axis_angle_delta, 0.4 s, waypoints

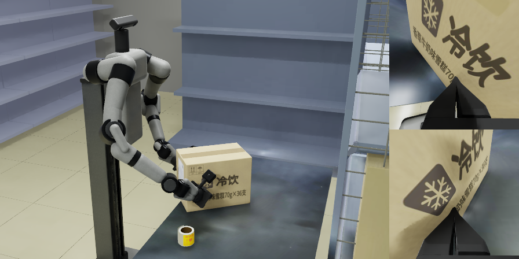R 394 -95 75, 10 87 -48, 88 -30 -36, 0. L 286 67 68, 86 -35 -38, -16 -88 45, 0. Camera 923 -1650 967, -33 88 -34, 94 35 0

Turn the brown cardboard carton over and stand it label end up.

right position: -2.6 0.7 7.2; rotation: 0.29 -0.07 -0.96 9.6
left position: 1.2 0.5 7.9; rotation: 0.12 -0.13 -0.98 10.3
